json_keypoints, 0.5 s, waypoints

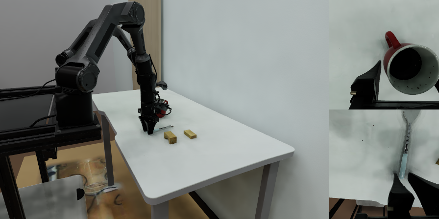R 270 -120 16, -1 -1 -100, 14 -99 1, 31. L 387 61 48, 30 -6 -95, -23 -97 -1, 98. Camera -33 -897 389, 42 85 -32, 90 -44 0
{"right": {"points": [271.3, -118.4, 136.2, 266.0, -94.1, 16.1, 273.1, -144.9, 16.4]}, "left": {"points": [351.1, 67.7, 162.5, 374.2, 3.5, 47.4, 400.8, 118.6, 49.2]}}

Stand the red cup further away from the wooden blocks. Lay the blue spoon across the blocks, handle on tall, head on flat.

{"right": {"points": [273.8, -117.9, 130.8, 270.3, -106.9, 10.7, 273.5, -131.0, 10.9]}, "left": {"points": [355.8, 65.1, 161.3, 383.7, 14.1, 47.1, 404.2, 101.6, 48.4]}}
